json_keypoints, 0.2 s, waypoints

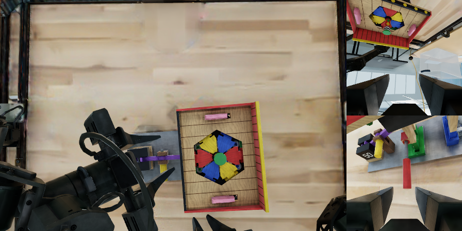R -204 -47 94, 61 37 -70, 7 -90 -42, 33. L -33 33 364, 32 -76 -56, 91 41 -4, 50. Camera 3 -4 870, 5 3 -100, 0 -100 -3
{"right": {"points": [-277.7, -91.4, 177.5, -205.9, -22.7, 105.2, -202.0, -70.8, 82.9]}, "left": {"points": [-70.8, 124.4, 431.5, -0.9, 47.2, 362.4, -64.6, 18.7, 365.1]}}

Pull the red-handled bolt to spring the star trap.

{"right": {"points": [-281.1, -97.3, 189.8, -211.7, -19.1, 121.3, -207.6, -81.7, 89.9]}, "left": {"points": [-70.8, 124.5, 431.4, -0.8, 47.2, 362.3, -65.0, 18.7, 365.0]}}
